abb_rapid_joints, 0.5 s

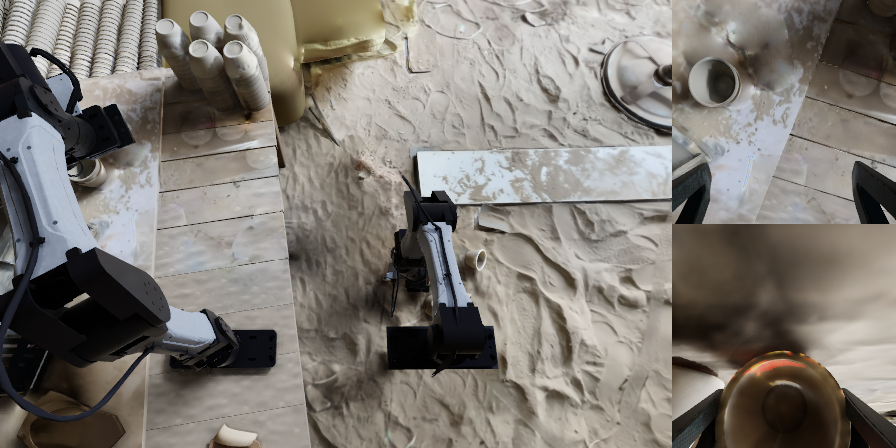R joints 0 204 93 16 31 -83, 218 -295 31, -6 -51 -86, 99 -10 -1, 70. L joints 30 93 90 -64 1 3, 329 396 693, 35 18 -92, 45 -89 0, 89. Camera -4 -2 1294, 30 0 -95, -1 -100 0
T_ROB_R: MoveAbsJ [0.3,203.5,93.2,16.5,30.8,-82.8], vmax, fine, tool0;
T_ROB_R: g_MoveTo 69.9;
T_ROB_L: MoveAbsJ [29.8,93.3,90.0,-63.6,1.2,2.8], vmax, fine, tool0;
T_ROB_L: g_MoveTo 89.0;

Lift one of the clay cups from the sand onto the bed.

T_ROB_R: MoveAbsJ [0.2,203.5,93.2,16.9,30.9,-82.9], vmax, fine, tool0;
T_ROB_R: g_MoveTo 61.6;
T_ROB_L: MoveAbsJ [30.2,93.6,90.0,-62.3,1.1,2.0], vmax, fine, tool0;
T_ROB_L: g_MoveTo 88.5;
